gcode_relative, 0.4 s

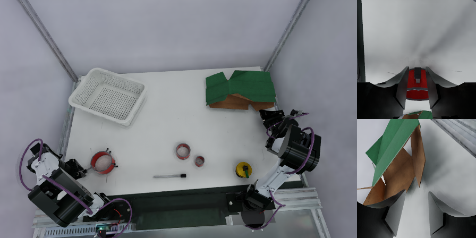R 410 -463 57, 95 -15 -26, -30 -60 -74, 45. L 161 438 41, -4 5 -100, 88 47 -1, 35. Camera -85 13 959, 48 -3 -88, -6 -100 0

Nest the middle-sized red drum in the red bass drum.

T1 G91 G1 X0.0 Y0.0 Z0.0 A0.0 B0.0 C0.0 S45.1
T2 G91 G1 X7.4 Y-37.2 Z23.8 A1.2 B-0.5 C-8.7 S35.7
